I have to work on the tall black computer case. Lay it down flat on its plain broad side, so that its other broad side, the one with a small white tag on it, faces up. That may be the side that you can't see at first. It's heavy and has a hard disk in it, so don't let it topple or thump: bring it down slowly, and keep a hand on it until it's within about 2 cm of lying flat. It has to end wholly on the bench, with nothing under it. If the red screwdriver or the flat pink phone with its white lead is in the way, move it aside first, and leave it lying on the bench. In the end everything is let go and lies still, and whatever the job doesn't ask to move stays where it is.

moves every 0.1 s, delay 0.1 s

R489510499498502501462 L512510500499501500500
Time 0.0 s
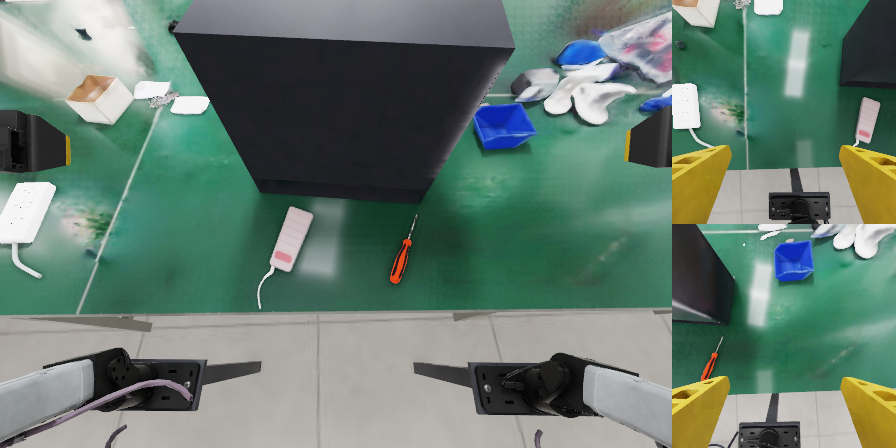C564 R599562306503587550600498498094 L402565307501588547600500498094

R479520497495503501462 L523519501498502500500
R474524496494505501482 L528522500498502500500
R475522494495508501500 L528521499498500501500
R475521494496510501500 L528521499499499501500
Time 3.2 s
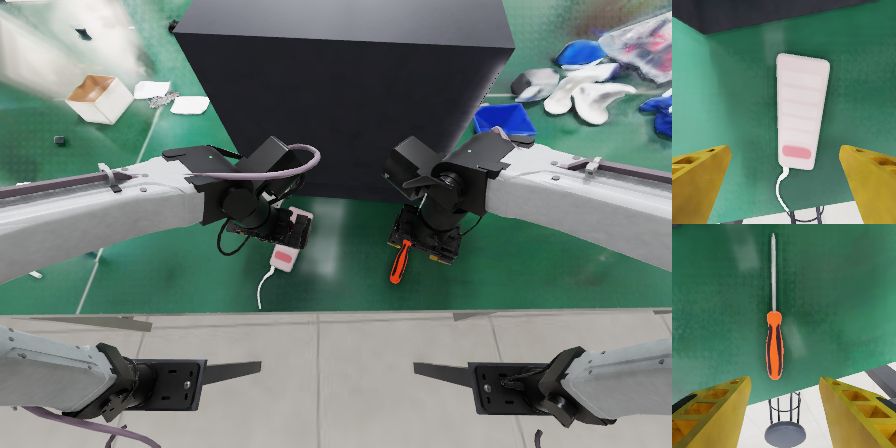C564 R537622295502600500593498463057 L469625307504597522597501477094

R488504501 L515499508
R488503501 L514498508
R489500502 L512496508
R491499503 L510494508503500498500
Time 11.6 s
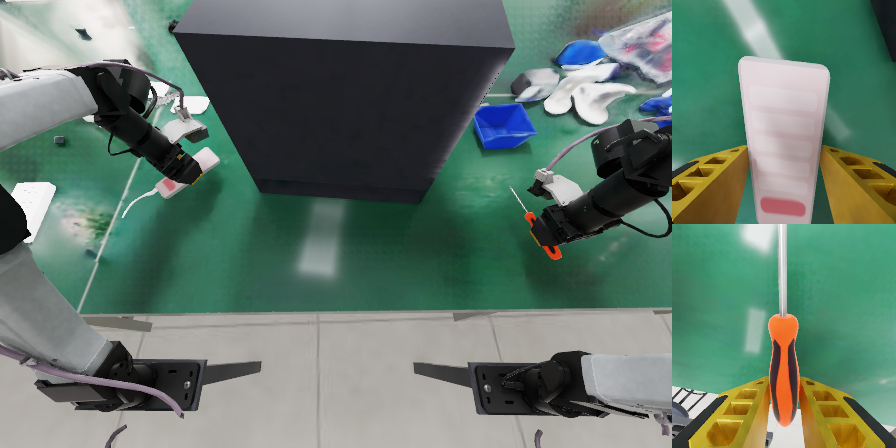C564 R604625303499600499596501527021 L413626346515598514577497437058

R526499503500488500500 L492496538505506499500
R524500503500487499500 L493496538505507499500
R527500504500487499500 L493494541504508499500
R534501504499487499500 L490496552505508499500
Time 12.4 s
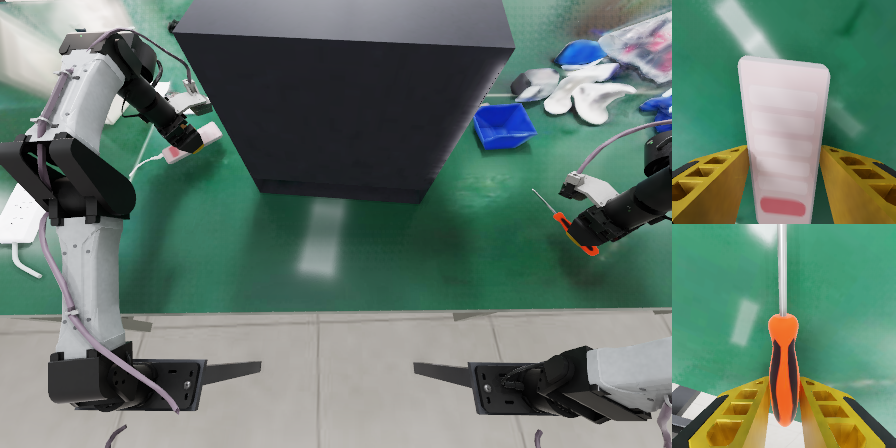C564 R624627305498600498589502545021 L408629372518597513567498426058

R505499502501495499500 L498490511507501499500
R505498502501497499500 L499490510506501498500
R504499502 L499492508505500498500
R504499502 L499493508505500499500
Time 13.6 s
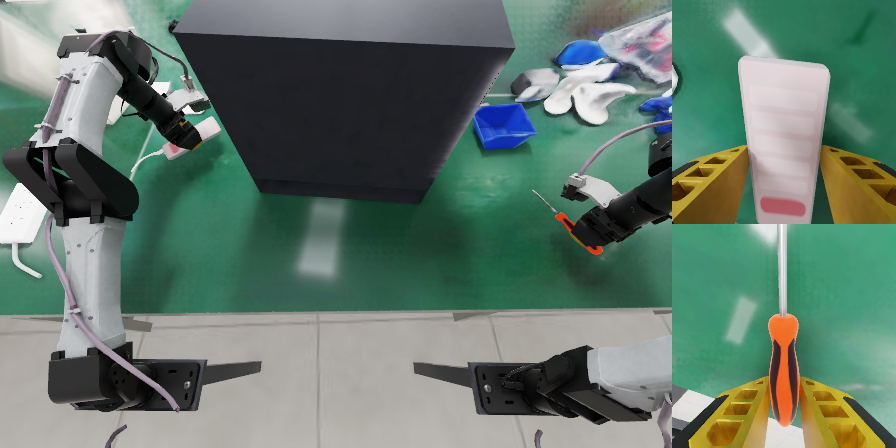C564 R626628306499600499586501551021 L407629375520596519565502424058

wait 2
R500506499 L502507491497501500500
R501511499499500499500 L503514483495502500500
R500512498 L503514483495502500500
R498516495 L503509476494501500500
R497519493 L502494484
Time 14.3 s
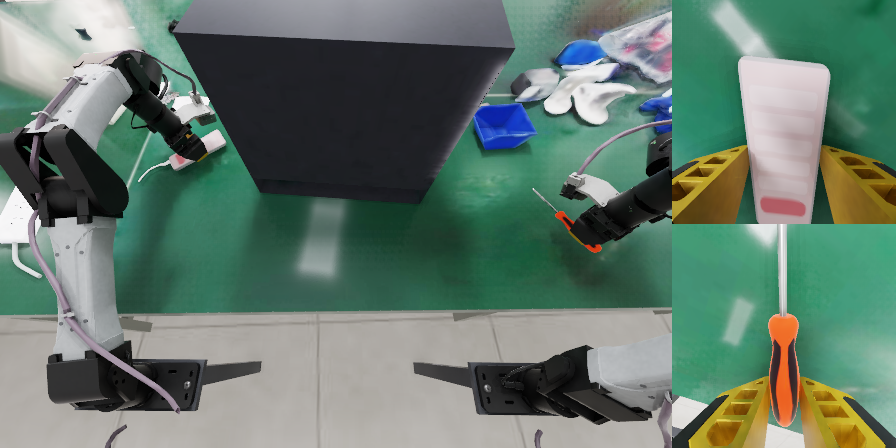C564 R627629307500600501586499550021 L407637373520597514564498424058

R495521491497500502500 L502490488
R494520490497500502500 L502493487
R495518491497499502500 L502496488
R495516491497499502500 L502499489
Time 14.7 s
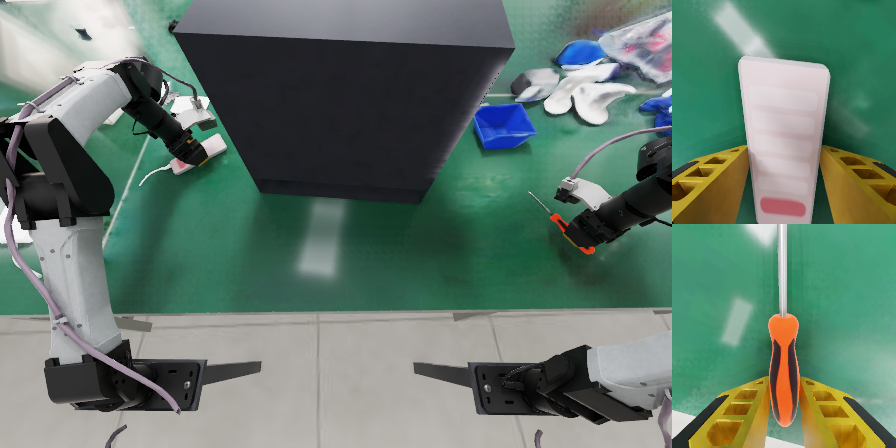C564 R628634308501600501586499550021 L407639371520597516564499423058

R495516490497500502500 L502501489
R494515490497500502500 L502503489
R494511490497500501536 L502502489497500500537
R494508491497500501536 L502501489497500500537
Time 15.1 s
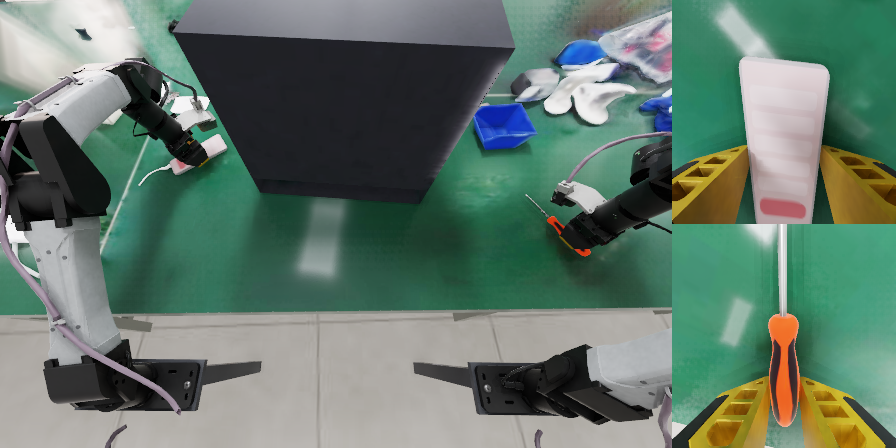C564 R628636308501600501586499551029 L408639371520596517564500423066

R494505491497500501519 L501498489497500501521
R494503491497500502500 L501496490
R494503492497500502500 L501496490
R495503493 L501497490
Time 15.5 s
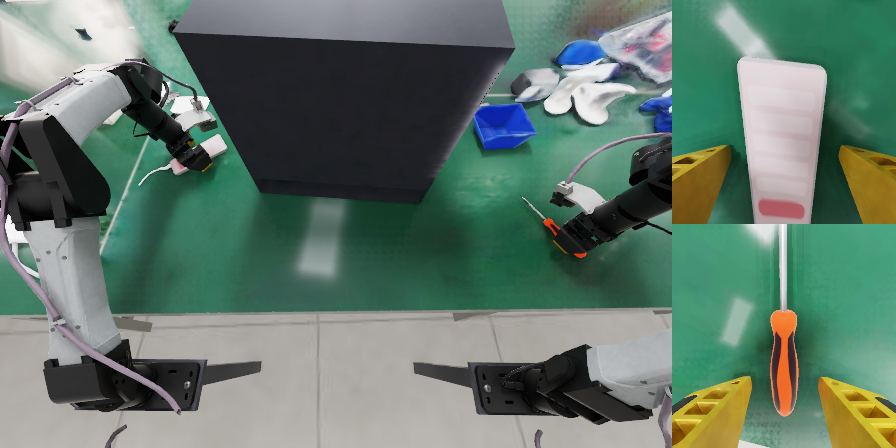C564 R628637308501600501586499551056 L408639371521596516564499423093

R495503493 L501497490
R495503493 L501497490
R495503493 L501496490
R495503493 L500497491
R495503493 L499497495
R496503494 L499497498
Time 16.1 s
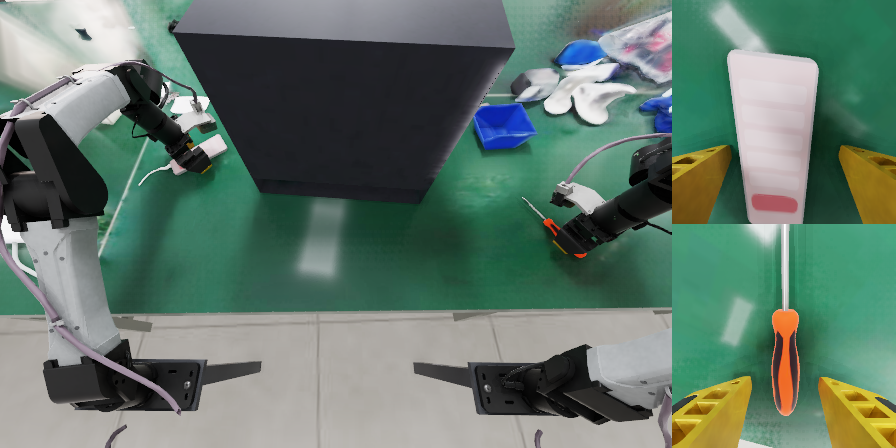C564 R628637307501600500586499551056 L408639368521597514564498423093

R497502495 L499497499
R498501497 L499497500
L500498501
hold
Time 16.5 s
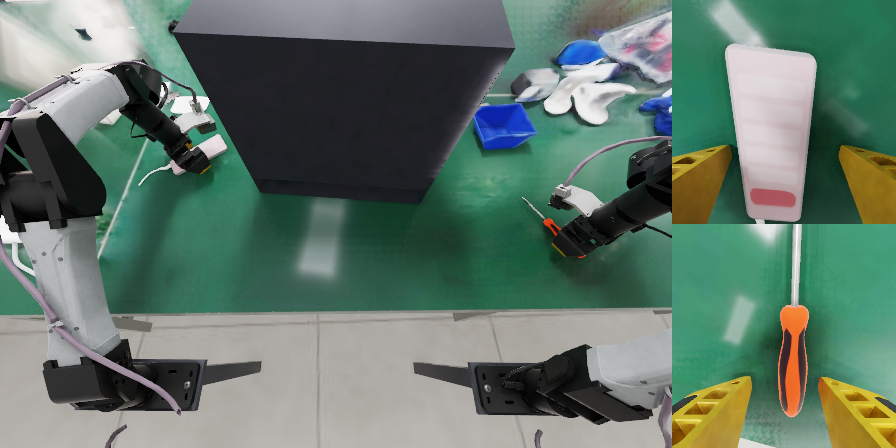C564 R627637306500600499586501551056 L407639368520597514564498423093

hold
hold
R498480501501499500500 L501481502501499498500
R497461502502499501500 L503463503502500497500
R493454510508498502495 L507454513507501493495
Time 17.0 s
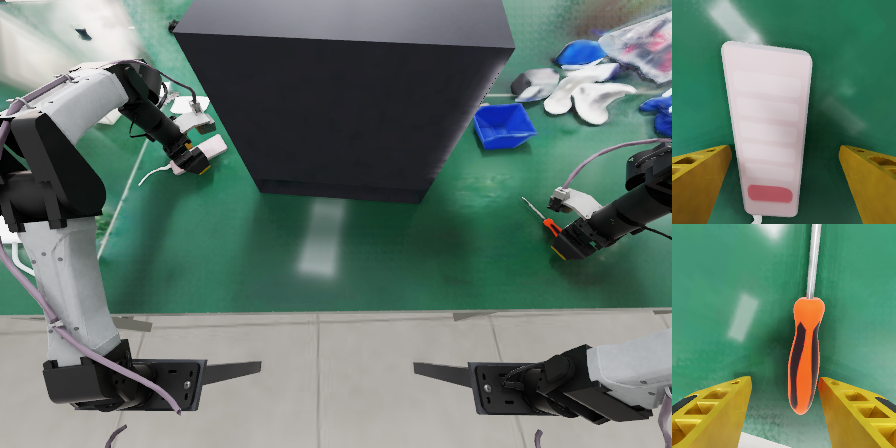C564 R625636303497600494586506551056 L408637366520597511564496423093

R491455520515497503495 L512456523513502489495
R479469521518495509490 L519469524514503484490
R469481522519493514490 L522479523513505480490
R461488521520491517490 L523481525515505477490
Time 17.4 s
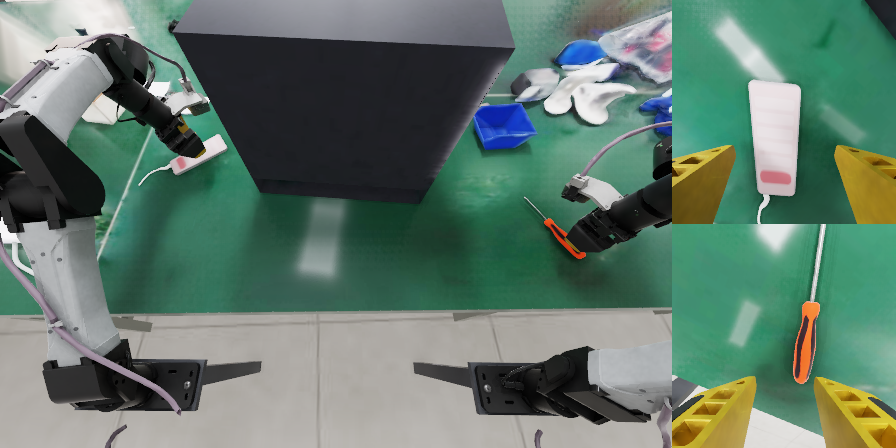C564 R623626304495600501586504552048 L410627370526595518563497422086

R455492519520490519490 L523482526516506476490
R453492519520490519490 L524485522514506475490
R452491520521490520490 L526489517512507475490
R455490518520490519490 L525491515510507476490
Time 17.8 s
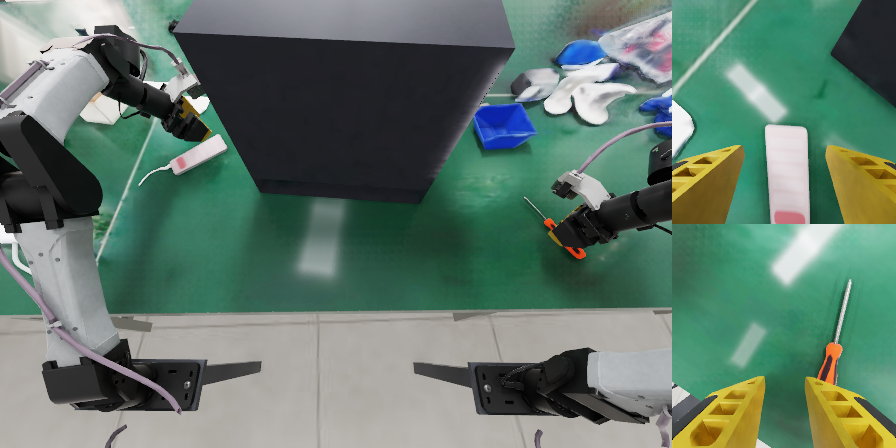C564 R611625308476596518580509559031 L417621380548581534559500419069

R459490516519491518490 L522493511508506478490
R464489515517492515491 L518496509506505480490
R474489512512494511495 L512503503501503485490
R478489510511495509500 L509504503500503487490
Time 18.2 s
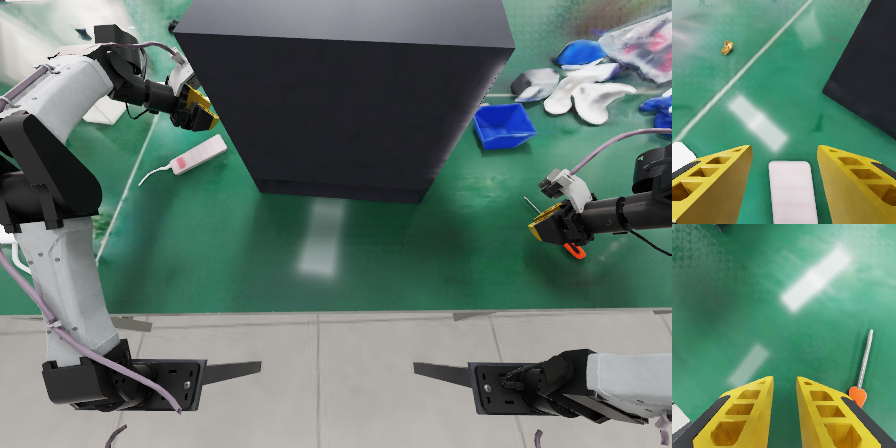C564 R602626311463588528575511565018 L423617385561568540554501416056

R481490510511495508500 L507506504501502488490
R481490509510495508500 L507507505501502489490
R482490509509495508500 L506511503499502490490
R483490509509496507500 L505510503499502490490
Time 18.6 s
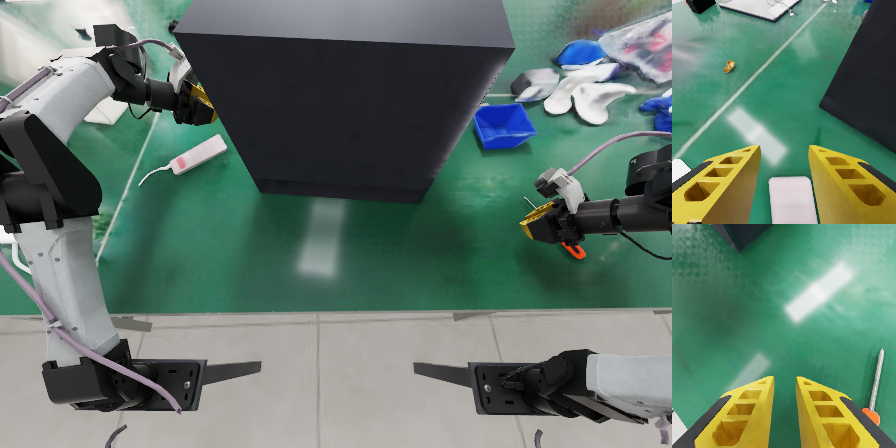C564 R597625312455583532572513568017 L426614387569560542552500414039

R483491509509496506500 L505512504499502490490
R483491508509496506500 L505514503498502490490
R486490507508497506500 L504518502497502492490
R489490506507497505500 L502521500496501494491
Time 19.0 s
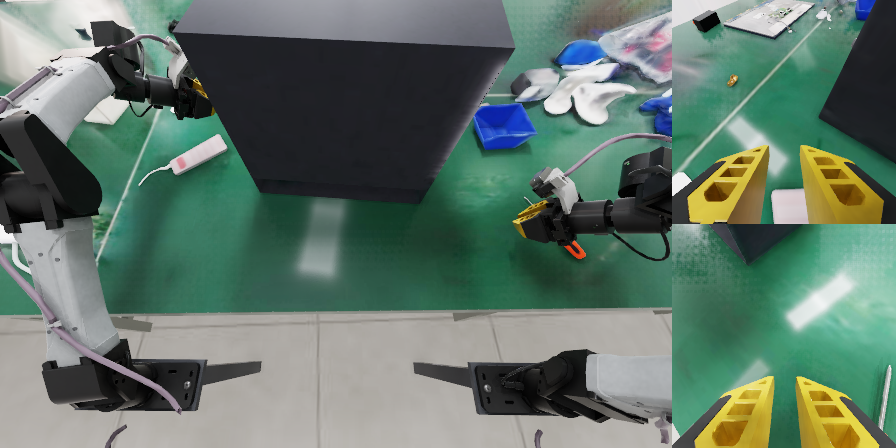C564 R593625313451580535570512570017 L428610388572554543551501414024

R492491506506498504500 L501523500496501495495
R493491506505498503500 L500525499495501495500
R494491506505498502500 L500522499495501496500
R494491506505498502500 L500523499495501496500
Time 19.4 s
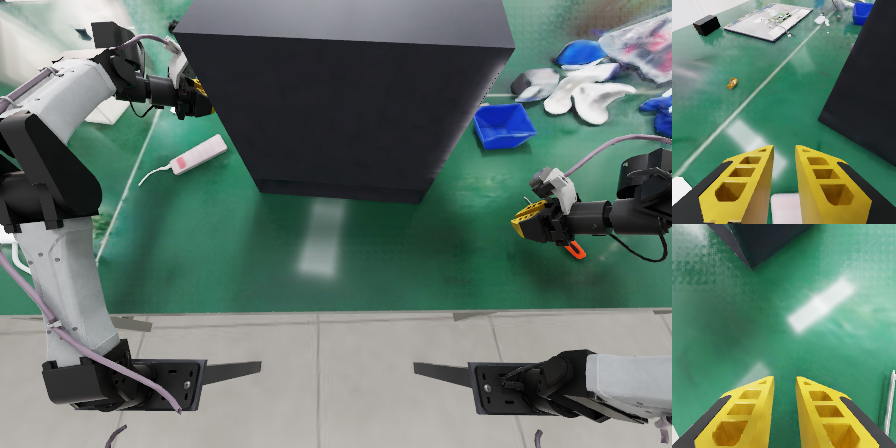C564 R592625313449578536570513571017 L428610389574552543550501414017

R496492505504499502500 L499520500496500497500
R497495503503499501500 L498512500498500498500
R499498502 L499503500
hold
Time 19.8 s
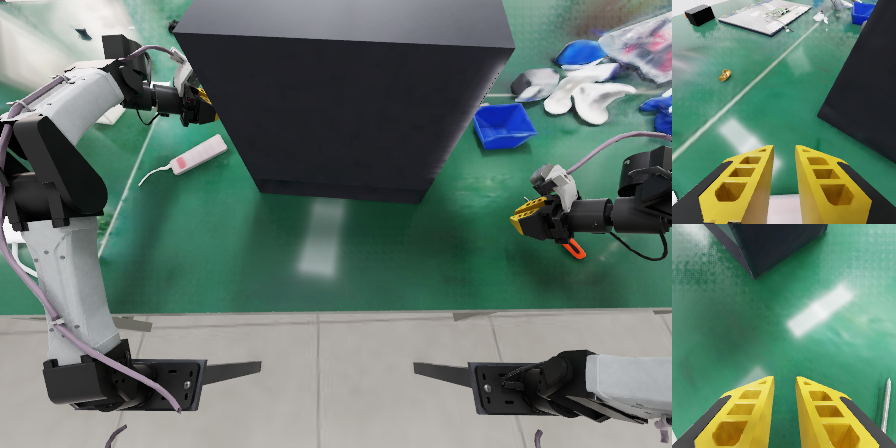C564 R591623314447576538568511572017 L428616388575552541550496413017

hold
hold
hold
R492500502503498503500 L502503485501500498500
R483500505507497507500 L504504470502501495500
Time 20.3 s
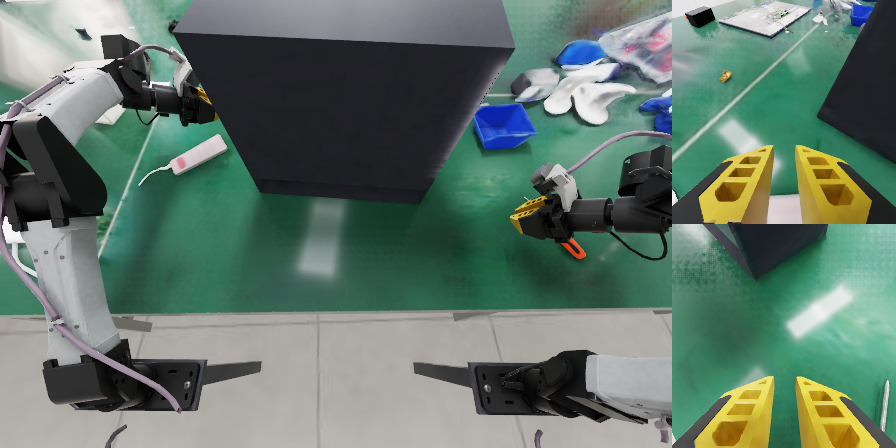C564 R591623315447575539568510572017 L428617388576551541549496413017

R476499504508495510500 L505496457502501494500
R472498502508495513500 L505474458507502493500
R472497503508496514500 L506462459510502492500
R471497503507496514500 L507466459510502492500
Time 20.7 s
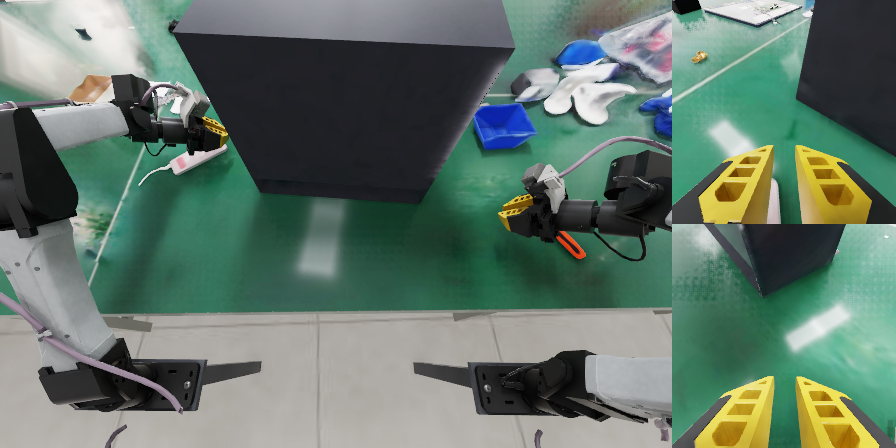C564 R585623317440566544563505578017 L430625375579546540548493413017

R471497502506496515500 L509476457507502492500
R471497502506496515500 L510482457505502493500
R472499501504496516500 L510483458505502493500
R472501500503496516500 L511483459505501494500
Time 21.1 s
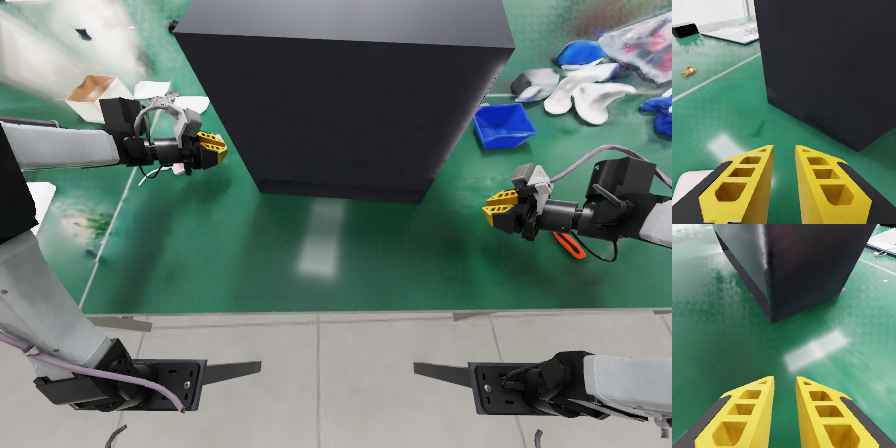C564 R576621320430553549557499582017 L433623360583537542546495412017

R472503499501496517500 L513484460505501494500
R474506497499496516500 L513486463504501494500
R481507495495497513500 L511486474502501496500
R484508496494498512500 L510487478501501497500
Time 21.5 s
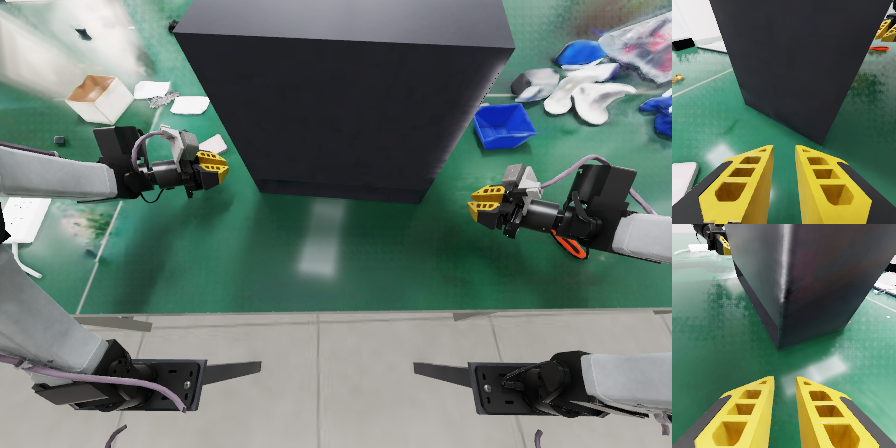C564 R568620322422538550552495585017 L436623347585530543546497411017

R486507498495499510500 L509485482504501498500
R487508497494499510500 L510485482505501498500
R489509496493499509500 L510487485504501498500
R492510497493499507500 L509488487503501498500
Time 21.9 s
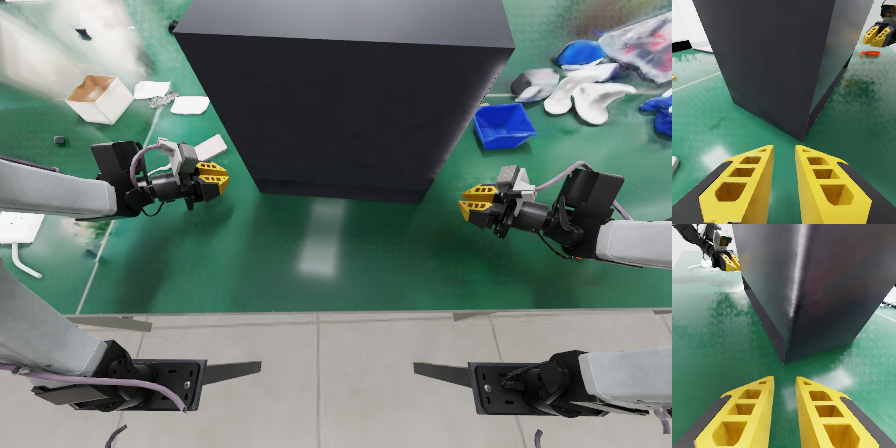C564 R564619323418530549550494586017 L437624342586527543546496411017

R493510498493500506500 L508487490
R494509498494500505500 L508487491
R494509498494500505500 L508486493504501499500
R495510498494500505500 L507486493504501500500
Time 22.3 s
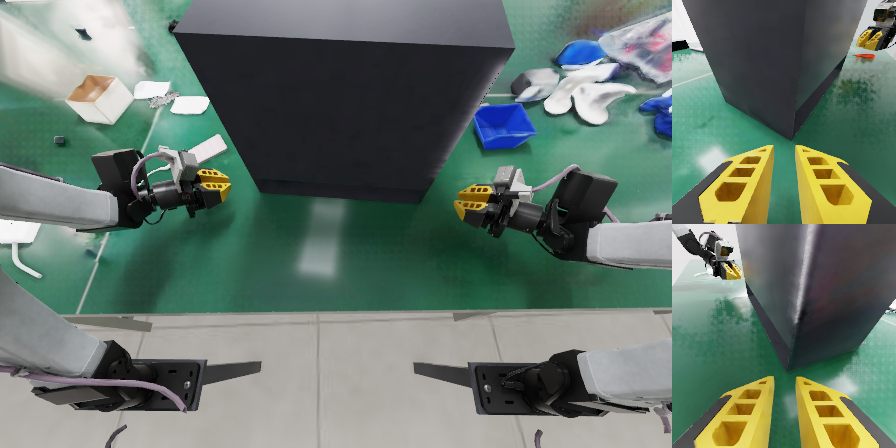C564 R561619323416525548548495587017 L439624337587525543546495411017

R495511498494500505500 L507488493503501500500
R497511498493501504500 L506487495504501500500
R498510498492501503500 L505486498504501500500
R499509498493501502500 L505486500503501500500
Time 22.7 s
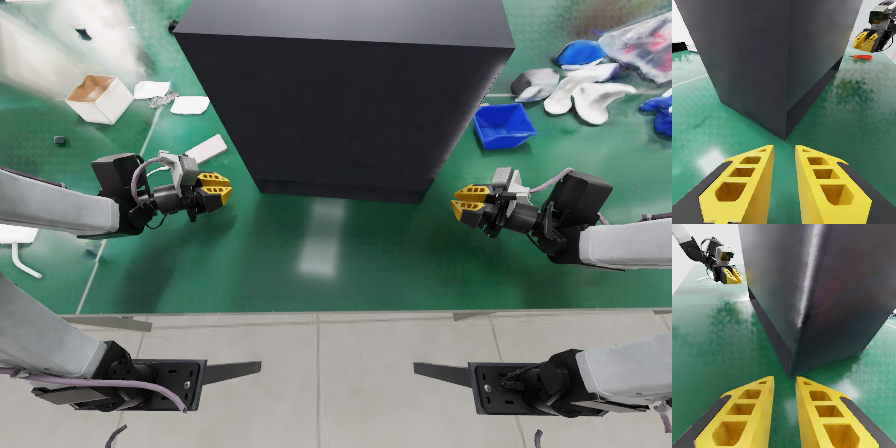C564 R560619323415522547548495588017 L440624335587524543545495411017

R500509499494501502500 L504486501504501501500
R500509499494501502500 L504486501504501501500
R500509499494501502500 L504486501504501501500
R501507499495501501500 L503489501503501501500
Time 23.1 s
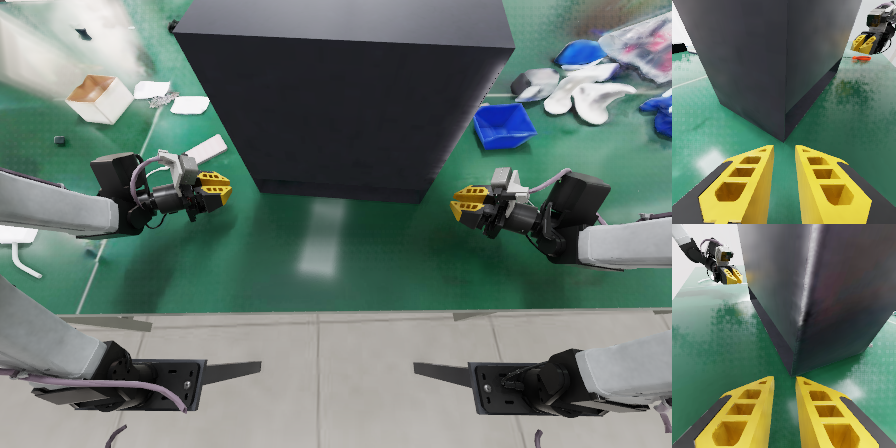C564 R560620323415523547548498588017 L440623335587524543545496411017

R501504499497501500500 L502495501
R500503500 L501498501
R501503500 L500499502
R501502500 L499499502
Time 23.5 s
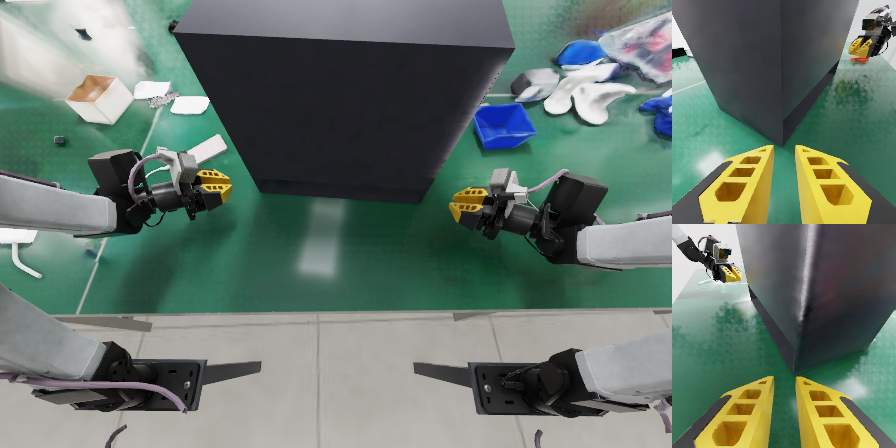C564 R560620322415523547548501588017 L441621335587524542544496410017

R501502500 L499499502
L499498502
L499498502
L499498503
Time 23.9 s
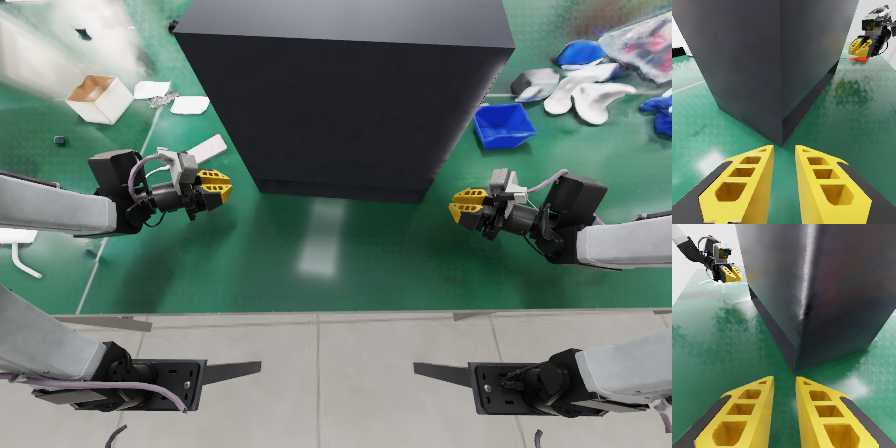C564 R559621322415523546548502588017 L441621334587524542544496410017

L499499502
L499499502
L499499502
R488507498501496500500 L512506498501503500500
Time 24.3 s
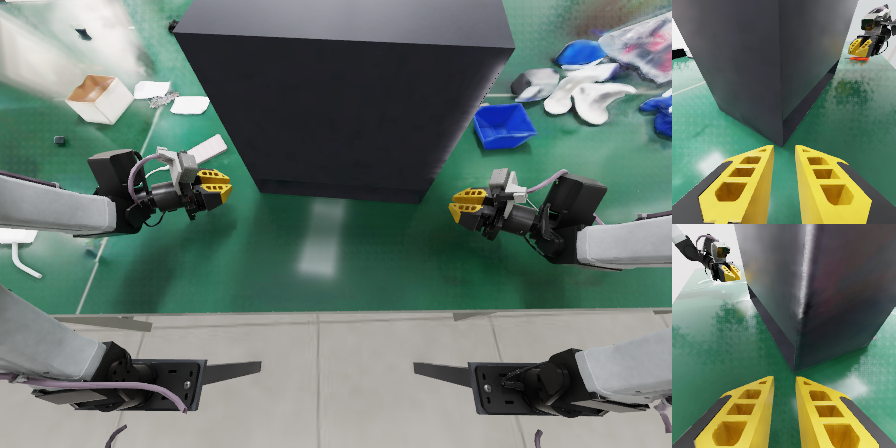C564 R560621322415524547548502587017 L441621335587524542544497410017

R475513496500491500500 L525514493500507500500
R466518493500488500500 L534522489499510500500
R476510497502491500500 L525525489495507500500
R479502503504492500500 L522521492495507500500
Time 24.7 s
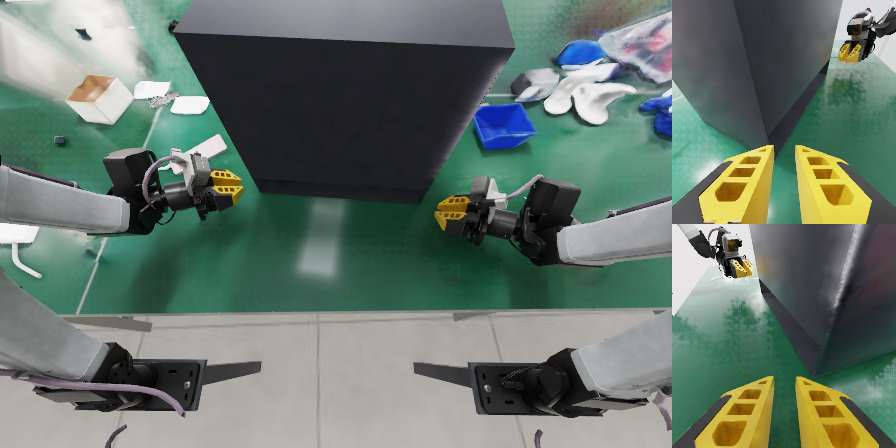C564 R552627319411525538540505591017 L449622333591522536537501407017

R479497507504492500500 L521514495497507500500
R476495509505490500500 L524514495497508500500
R479494509505491500500 L520514494497507500500
R486495511505494500500 L514513498496504500500
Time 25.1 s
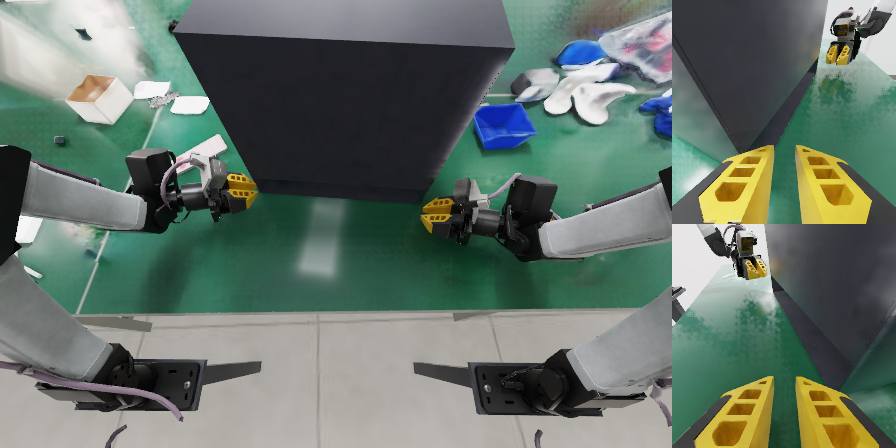C564 R546628319408525531533506594017 L455624332593523530530501405017

R490494513505497501500 L510512502496502500500
R494494511504498501500 L506511502496501500500
R497494512504499501500 L503513503495500500500
R498493515503499501500 L502513504495500500500
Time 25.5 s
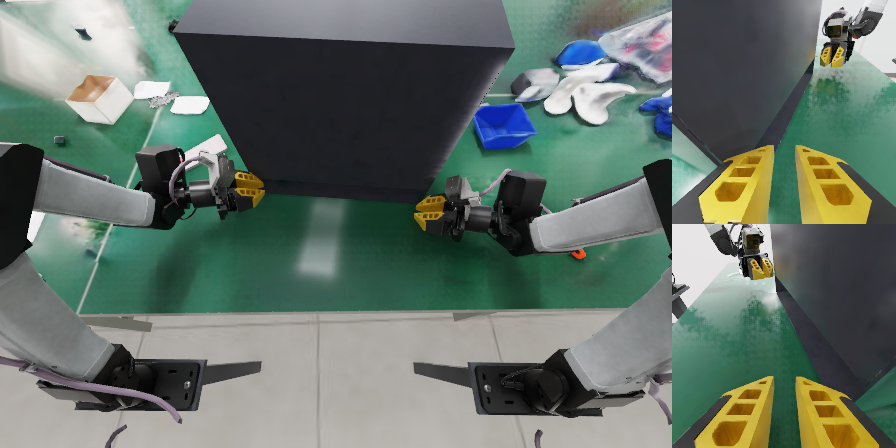C564 R542629321407525527529504596017 L459623333594522526526503404017

R498493514503499501500 L501514504494500500500
R499493513503499501500 L501513507495499500500
R499494513 L501513510496498501500
R500495513 L501513512496498501500
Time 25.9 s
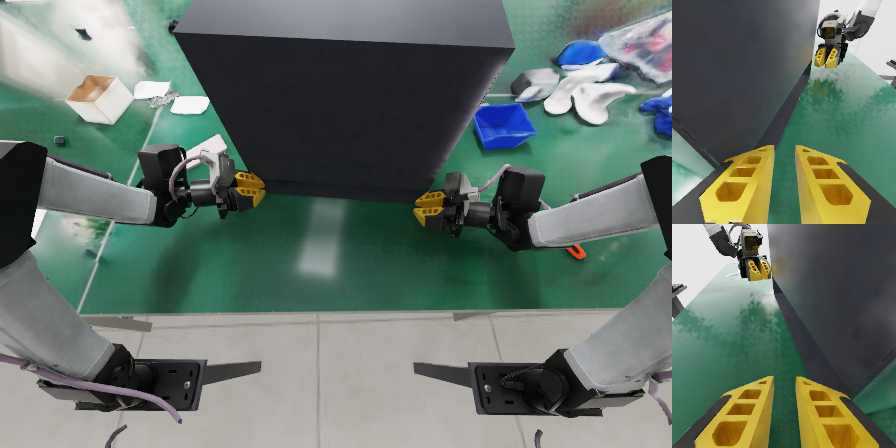C564 R542628323407525528529503596017 L459624333595521523524500403017

R499494511 L501512512497497502500
R500494508 L500512512497496502500
R500494507 L500512513498495503500
R500494507 L500512512498495503500
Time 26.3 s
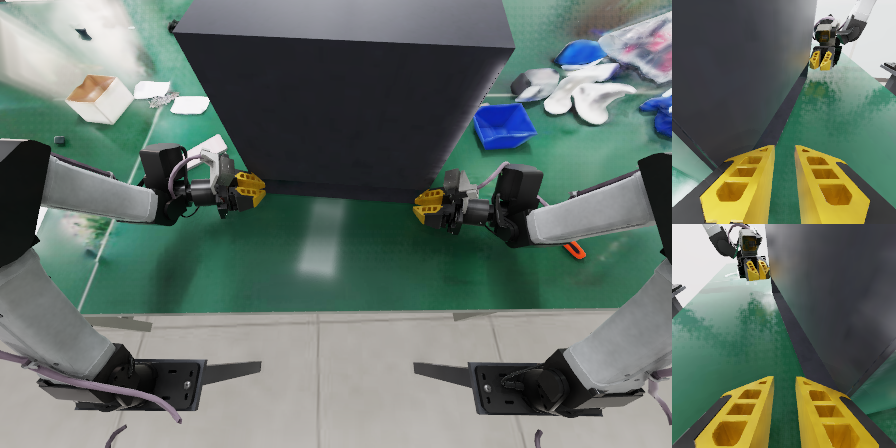C564 R542628325407525528529504596017 L460624333596520521522499402016

R500494507 L500512513498495503500
R500494507 L500512512498495503500
R500494507 L500512512498495503500
R500495507 L500512512498495503500
R500495507 L500512512498495503500
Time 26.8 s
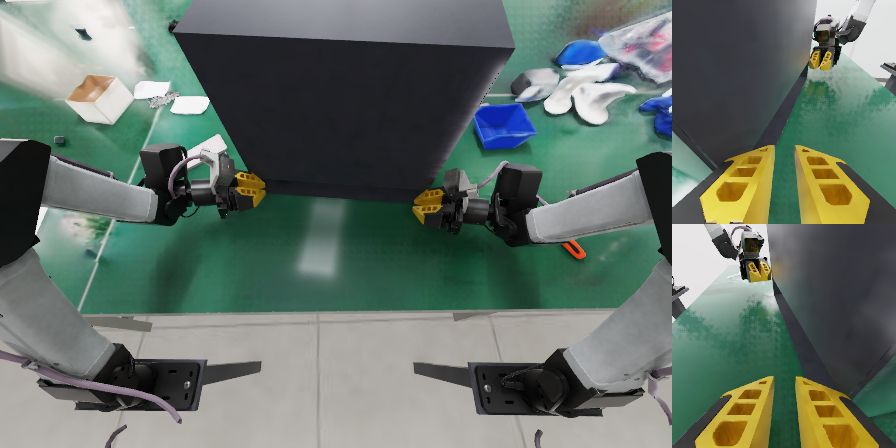C564 R542628324406524526528504596017 L460624333596520521522499402016

R500495507503501499500 L500512513498495503500
R501495507503501499500 L500512513498495503500
R501495507503501499500 L500512512498495503500
R501496507503501499500 L500512512498495503500
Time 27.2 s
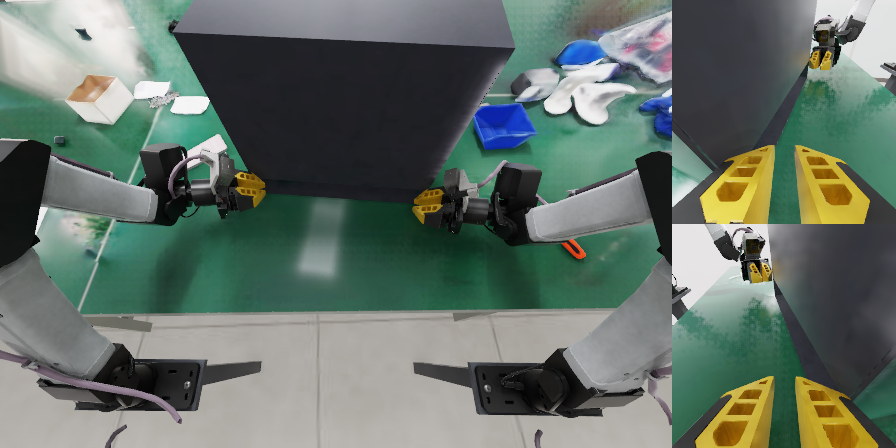C564 R542628324406523525527505596016 L460624333596520521522499402016

R501496507503501499500 L500512512498495503500
R501496507503502499500 L500512512498495503500
R501496507504502499500 L500512512498495503500
R501496506503502499500 L500512512498495503500
R501496506503501499500 L500512513498495503500
R501496506503501499500 L500512512498495503500
R500496506503501499500 L500512512498495503500
R500496506503501499500 L500512512498495503500
R501496506503501499500 L500512512498495503500
R504494511506504498500 L497510514500493504500
R506493516508507496500 L495508515503490505500
R507492520508508496500 L494507519504490505500
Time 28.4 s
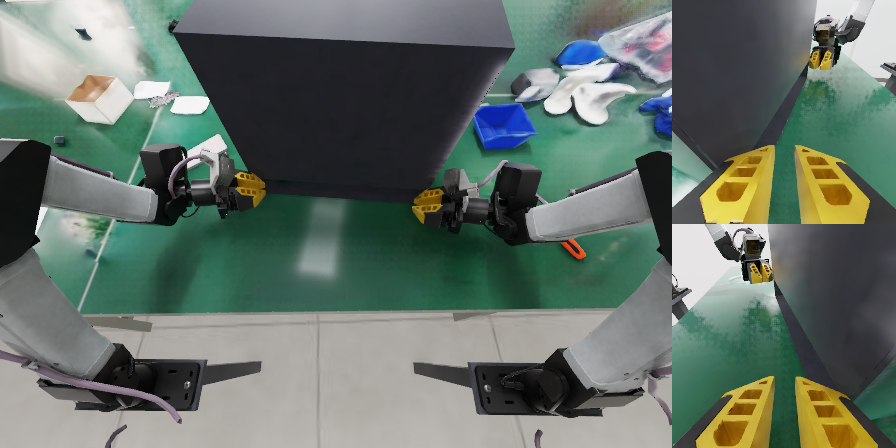C564 R542628324406523525527505596016 L460624333596520521522499402016

R508493522507508496500 L494507520503490505500
R508494524505507496500 L495507521501491505500
R508494527505507497500 L495507523501492504500
R509494529505507497500 L495507525501492504500
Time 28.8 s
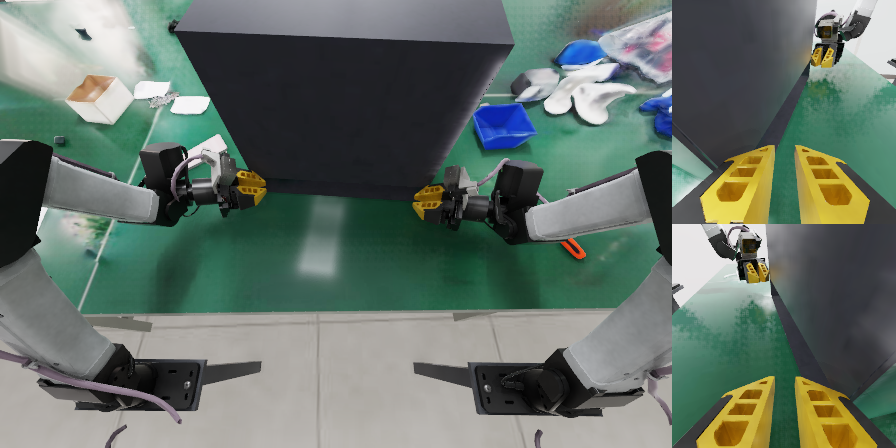C564 R542627327407523528529500596016 L460624334595521524524502403016

R509496530504507497500 L496507526500492504500
R509497529503507497500 L496508527500492504500
R509498529502507497500 L496508527500492504500
R510499527501507497500 L496509527500492504500
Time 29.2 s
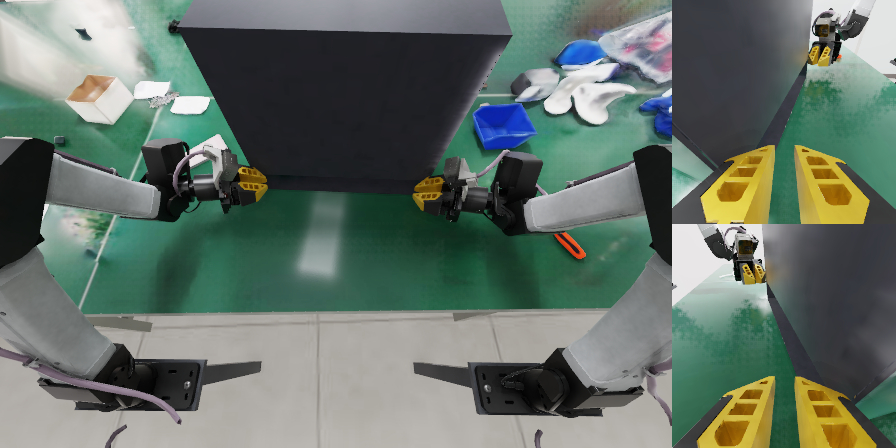C564 R542626332407522529530497595015 L460623337595521524524503403016

R510500527501507497500 L496510527500492504500
R507502518499506498500 L496511522499493503500
R505504511498504498500 L496512517497494503500
R504505506497503498500 L497513514496494503500
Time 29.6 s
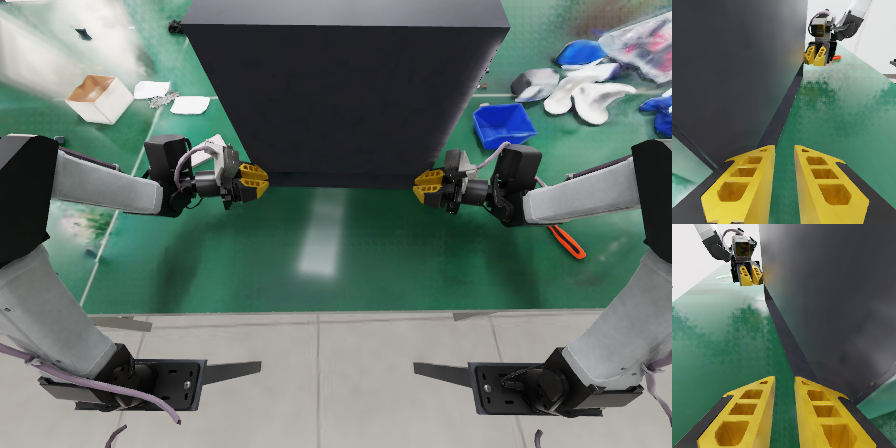C564 R543625336407522530530497595015 L461623338595520523522503403016

R502506503496502499500 L498514511496495503500
R501507501496502499500 L498515509496496502500
R500508499496501499500 L498516507495496502500
R500508498496501499500 L498517507495496502500
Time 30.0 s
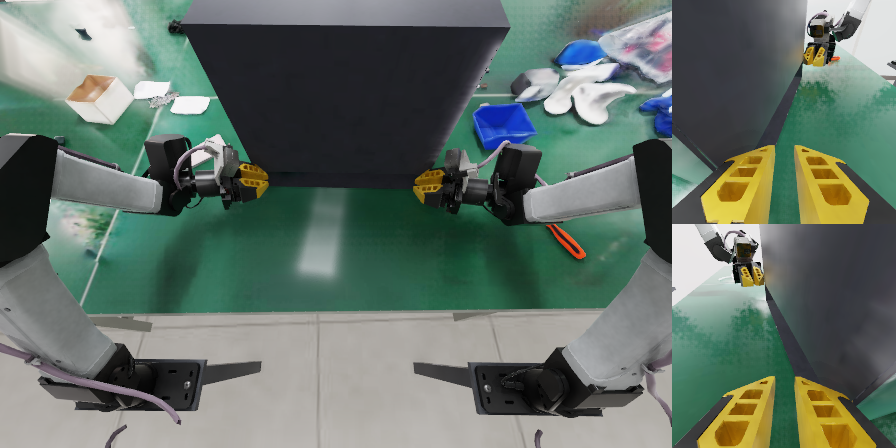C564 R543625336407522528529498596015 L461623338595520522522502402016

R500508499496501499500 L498516507495496502500
R501508499496501499500 L498516507495496502500
R501508499496501499500 L497517507495496502500
R501508499497502499500 L497516507495496502500
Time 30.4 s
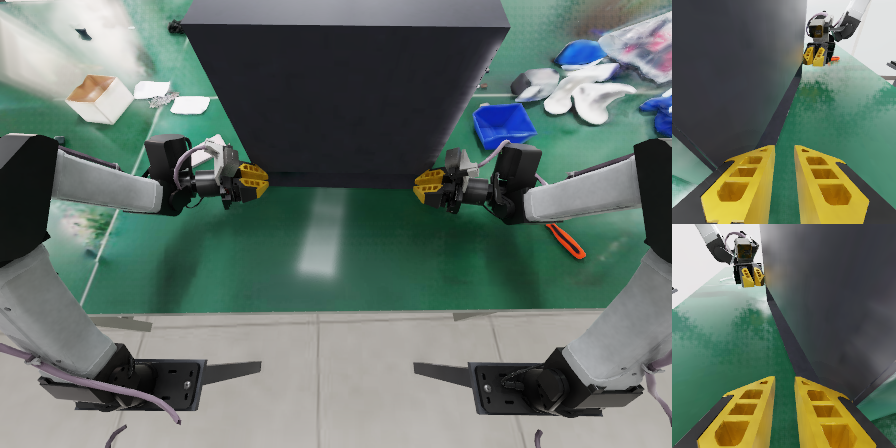C564 R543625336406522528528499596015 L461623338596520522522502402016

R501509500497502499500 L497516507495496502500
R501509499497502499500 L497515507496495503500
R502508500497502499500 L497515507496495503500
R502509499497502499500 L497515507496495503500
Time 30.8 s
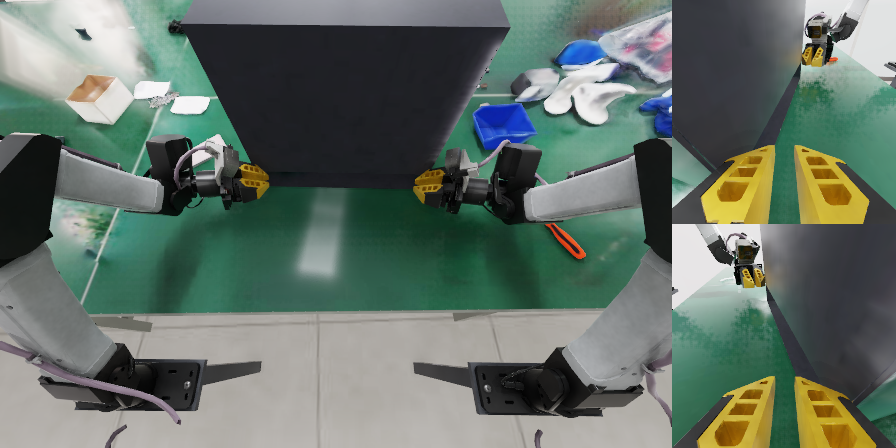C564 R543625336406522528528500596015 L461623338596520520521501402016

R501509499497502499500 L497515508496495503500
R501509499497502499500 L497515508496495503500
R501509499497502499500 L497514508496495503500
R502509500497502499500 L497514508496495503500
R502509500497502499500 L497514508496495503500
R501509500497502499500 L496513508497494503500
R501509499497502499500 L496513508497494504500
